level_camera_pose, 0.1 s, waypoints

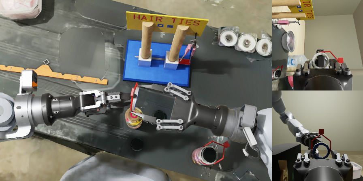R 4 715 141, -97 0 25, 25 0 97, 59. L -10 714 143, 99 2 12, 2 -100 0, 57. Camera 1134, 0 98 22, 100 0 0
R501679285403500525525500597059 L498679286599502512502400500057

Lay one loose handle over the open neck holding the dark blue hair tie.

R501679285403500525525500597018 L498679285599502511502400500017
